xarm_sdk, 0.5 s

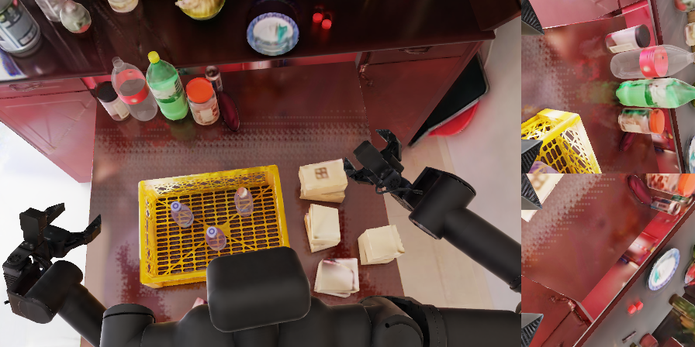R 469 -319 312, 79 12 -60, 47 -75 46, 103. L 375 449 253, 75 -30 -59, -39 -92 -2, 103. Camera 17 -20 1313, 37 -2 -93, -9 -100 -2
right.set_servo_cartesian([469.2, -318.7, 311.9, 142.1, -40.9, 58.7])
right.set_gripper_position(850)
left.set_servo_cartesian([375.1, 448.7, 253.0, -177.6, -53.7, -24.9])
left.set_gripper_position(850)

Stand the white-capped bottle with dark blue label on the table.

right.set_servo_cartesian([482.0, -146.6, 290.0, 155.9, -45.8, 51.3])
